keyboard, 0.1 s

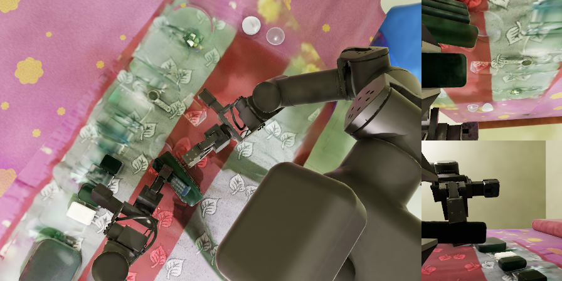R -61 1038 137, -79 0 -62, 0 100 0, 68. L -126 1069 104, 35 55 76, 37 -82 43, 43. Camera 1224, 0 98 18, 100 0 0

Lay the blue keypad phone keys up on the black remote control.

R> d3 w4 L> f3 k3 j3 x15
